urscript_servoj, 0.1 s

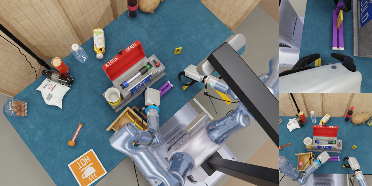R joints 6 -74 15 -126 -61 56 -36, 284 -208 96, 0 53 -85, 100 5 3, 28, tips -2 76 130, 0 127 136, -11 89 83, -29 88 79, -49 93 78. L joints -89 -97 5 -109 20 71 60, 332 -17 52, 1 0 -100, 64 -77 1, 21, tips 8 72 133, 10 117 139, 16 85 84, 33 86 78, 51 92 73. Camera 204 194 1292, 16 -15 -98, -66 -75 1
servoj([0.0980, -1.2933, 0.2638, -2.1967, -1.0678, 0.9834, -0.6282]) # right
rq_move(187) # right
set_thumb([-0.002, 0.076, 0.130]) # right
set_index([0.000, 0.127, 0.136]) # right
set_middle([-0.011, 0.089, 0.083]) # right
set_ring([-0.029, 0.088, 0.079]) # right
set_little([-0.049, 0.093, 0.078]) # right
servoj([-1.5481, -1.6882, 0.0876, -1.9044, 0.3473, 1.2382, 1.0411]) # left
rq_move(203) # left
set_thumb([0.008, 0.072, 0.133]) # left
set_index([0.010, 0.117, 0.139]) # left
set_middle([0.016, 0.085, 0.084]) # left
set_ring([0.033, 0.086, 0.078]) # left
set_little([0.051, 0.092, 0.073]) # left

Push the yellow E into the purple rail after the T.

servoj([0.0660, -1.2426, 0.2475, -2.1787, -1.1108, 0.9531, -0.5799]) # right
rq_move(171) # right
set_thumb([-0.002, 0.077, 0.129]) # right
set_index([0.000, 0.126, 0.136]) # right
set_ring([-0.029, 0.088, 0.080]) # right
rq_move(255) # left
